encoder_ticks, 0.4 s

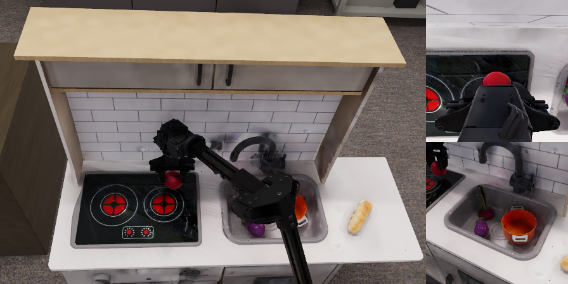R joints 34 34 -18 1 77 36, 342 238 48, -3 -2 -100, -3 -100 3, 40. Camera -193 257 858, 61 -12 -78, -9 -99 8
2438,2432,1839,2054,2920,2454,40

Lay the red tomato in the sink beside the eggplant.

2439,2401,1840,2053,2918,2456,0
